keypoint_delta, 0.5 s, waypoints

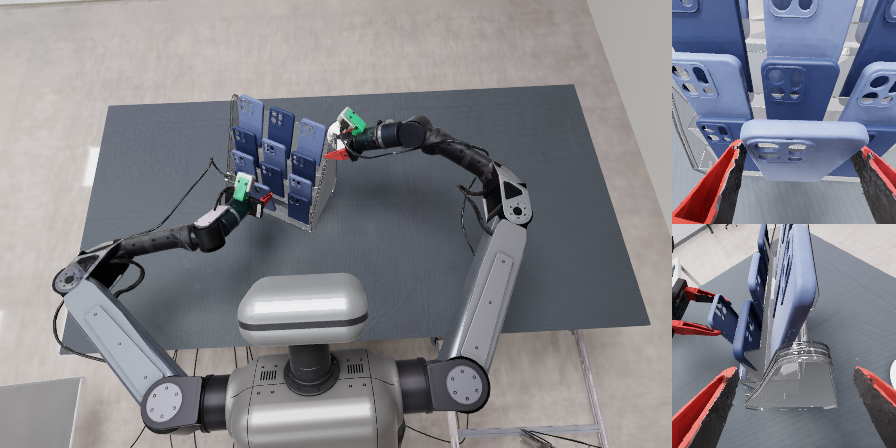R -12 851 508, -82 55 18, 39 30 87, 77. L -227 931 412, 32 59 74, 92 -1 -39, 71. Camera 1141, -1 95 32, 100 1 0

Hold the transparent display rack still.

R501502500515512535485489467 L508507515490499505516499496
